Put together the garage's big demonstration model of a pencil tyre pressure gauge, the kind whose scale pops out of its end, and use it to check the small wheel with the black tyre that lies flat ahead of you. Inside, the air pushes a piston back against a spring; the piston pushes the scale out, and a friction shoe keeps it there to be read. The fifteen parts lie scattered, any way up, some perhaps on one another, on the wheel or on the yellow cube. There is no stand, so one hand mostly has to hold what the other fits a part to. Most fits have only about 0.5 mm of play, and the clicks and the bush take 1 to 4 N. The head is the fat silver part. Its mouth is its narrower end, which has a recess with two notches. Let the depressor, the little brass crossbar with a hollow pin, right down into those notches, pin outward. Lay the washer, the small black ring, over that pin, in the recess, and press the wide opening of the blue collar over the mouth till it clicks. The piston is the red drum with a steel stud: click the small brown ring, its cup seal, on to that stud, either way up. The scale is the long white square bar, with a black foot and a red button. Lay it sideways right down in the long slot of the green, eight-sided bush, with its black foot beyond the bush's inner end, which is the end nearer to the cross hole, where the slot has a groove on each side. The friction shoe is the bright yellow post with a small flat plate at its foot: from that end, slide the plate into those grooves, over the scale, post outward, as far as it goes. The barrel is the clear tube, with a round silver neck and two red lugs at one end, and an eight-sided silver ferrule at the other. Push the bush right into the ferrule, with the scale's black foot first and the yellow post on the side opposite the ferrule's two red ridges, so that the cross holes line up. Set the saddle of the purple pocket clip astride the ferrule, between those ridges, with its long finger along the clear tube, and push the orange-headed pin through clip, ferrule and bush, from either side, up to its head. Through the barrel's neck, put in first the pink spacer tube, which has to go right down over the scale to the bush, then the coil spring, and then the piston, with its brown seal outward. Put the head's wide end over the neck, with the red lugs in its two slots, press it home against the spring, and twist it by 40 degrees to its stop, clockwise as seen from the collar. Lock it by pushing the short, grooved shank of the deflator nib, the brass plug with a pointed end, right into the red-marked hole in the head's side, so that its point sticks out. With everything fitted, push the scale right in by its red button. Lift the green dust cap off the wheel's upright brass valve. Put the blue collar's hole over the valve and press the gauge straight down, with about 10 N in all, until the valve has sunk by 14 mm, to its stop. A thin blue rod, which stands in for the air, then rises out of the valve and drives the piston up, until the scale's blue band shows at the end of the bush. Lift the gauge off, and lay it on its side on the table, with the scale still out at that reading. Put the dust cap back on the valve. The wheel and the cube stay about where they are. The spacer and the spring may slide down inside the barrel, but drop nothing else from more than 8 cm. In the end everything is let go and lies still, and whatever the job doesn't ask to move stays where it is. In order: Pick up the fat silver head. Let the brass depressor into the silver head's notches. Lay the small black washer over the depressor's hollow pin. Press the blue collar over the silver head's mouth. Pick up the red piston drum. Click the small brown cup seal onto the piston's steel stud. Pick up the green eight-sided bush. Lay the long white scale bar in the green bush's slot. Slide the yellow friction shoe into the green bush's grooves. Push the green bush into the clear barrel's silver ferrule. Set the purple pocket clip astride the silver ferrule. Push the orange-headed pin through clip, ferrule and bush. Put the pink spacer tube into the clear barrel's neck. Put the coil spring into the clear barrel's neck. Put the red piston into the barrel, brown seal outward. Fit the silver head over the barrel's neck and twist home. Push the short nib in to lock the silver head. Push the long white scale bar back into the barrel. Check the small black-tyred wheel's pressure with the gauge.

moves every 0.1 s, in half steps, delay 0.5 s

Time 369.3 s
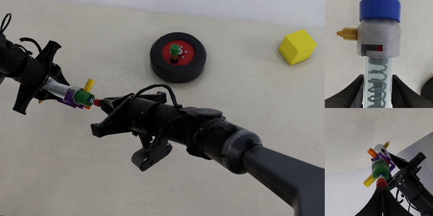C561 R474637329426548547433460437000 L445659349536592513540472587030

R491506507
R489506508
R489506508
R487508508
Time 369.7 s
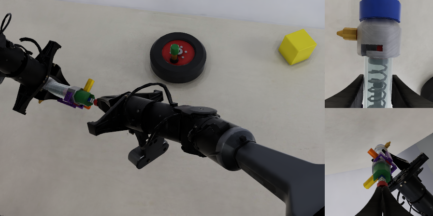C561 R472638330427549548433462436000 L445659349536592513540472587030

R489508506
R487508506
R487508506
R489506506
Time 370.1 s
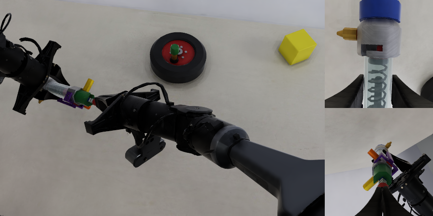C561 R470639331427548548433462436000 L445659349536592513540472587030

R489508506
R487508506
R490508503
R490508503502498502500
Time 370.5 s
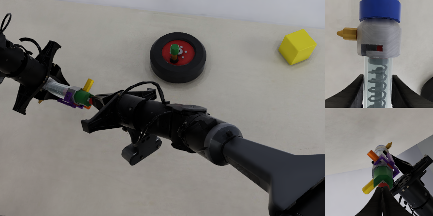C561 R468641333427548548433462436000 L445659349536592513540472587030

R490512503
R492510501
R494508501 L506500497
R496508499 L507500495
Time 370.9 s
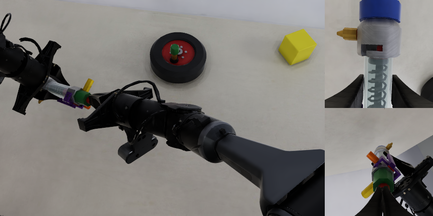C561 R467642334427548548433462436000 L444659350536592513540472587030

R495508497 L507500495
R495508497 L507500495
R495508497 L507500495
R500500500500500500500 L507500495
